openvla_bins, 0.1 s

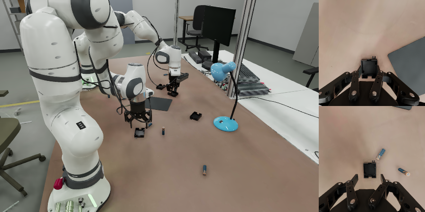R -110 114 1031, 0 85 52, 100 1 -1, 78. L 104 -99 1452, -1 85 52, -67 38 -63, 52. Camera 694, 0 -85 -53

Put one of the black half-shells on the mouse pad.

128 128 128 128 128 128 226 128 120 123 128 128 127 35
